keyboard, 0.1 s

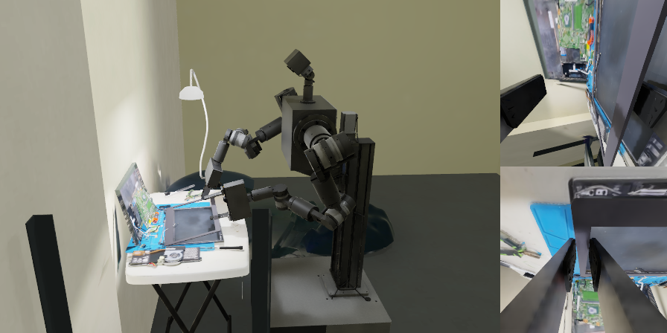R -205 802 1815, -36 93 -5, 16 1 -99, 13. L -164 779 1641, -97 21 -15, 20 98 3, 86. Base. Head 0 46. Camera 871, 0 34 94, 100 0 0

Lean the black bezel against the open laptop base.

R> z23
